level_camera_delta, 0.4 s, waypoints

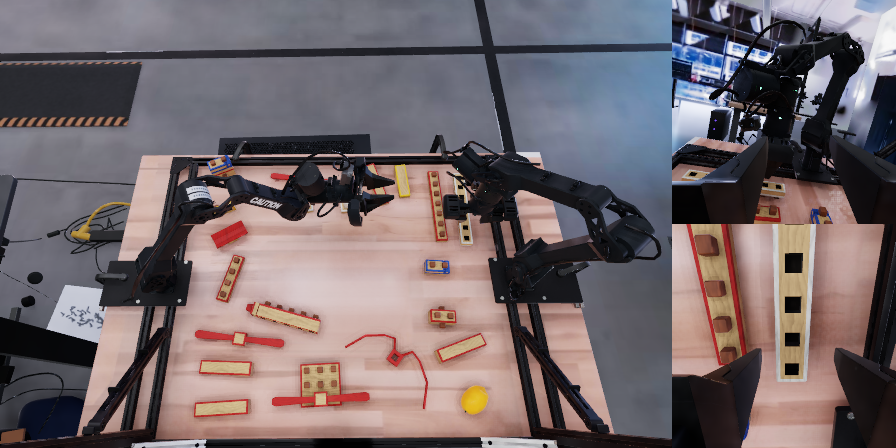R 359 952 451, 1 100 -1, 100 -1 -4, 50. L 126 812 463, 98 -19 -8, -12 -23 -97, 44. Camera 1024, 0 91 42, 100 0 0

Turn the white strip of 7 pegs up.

R498547503500499500499 L500500500500500500499
